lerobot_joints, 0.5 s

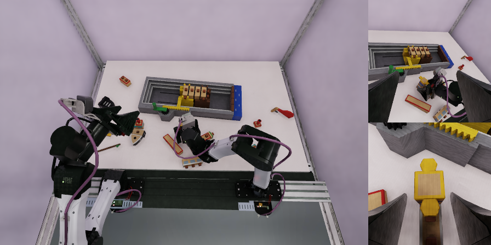R joints 62 106 41 39 34 15, 281 33 42, 85 39 -36, 42 -91 0, 65. L joints -5 26 61 -32 22 -23, 170 211 395, 89 -45 4, -43 -83 36, 87. Camera -168 6 935, 48 2 -88, 2 -100 -2
{"right_j1.pos": 61.7, "right_j2.pos": 106.3, "right_j3.pos": 41.1, "right_j4.pos": 39.0, "right_j5.pos": 34.3, "right_j6.pos": 15.4, "right_grip.pos": 75, "left_j1.pos": -4.8, "left_j2.pos": 25.7, "left_j3.pos": 60.6, "left_j4.pos": -31.8, "left_j5.pos": 22.4, "left_j6.pos": -23.1, "left_grip.pos": 100}

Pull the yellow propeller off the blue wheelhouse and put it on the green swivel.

{"right_j1.pos": 61.4, "right_j2.pos": 106.2, "right_j3.pos": 41.0, "right_j4.pos": 39.2, "right_j5.pos": 33.3, "right_j6.pos": 14.8, "right_grip.pos": 28, "left_j1.pos": -4.8, "left_j2.pos": 25.7, "left_j3.pos": 60.6, "left_j4.pos": -31.8, "left_j5.pos": 22.4, "left_j6.pos": -23.1, "left_grip.pos": 100}
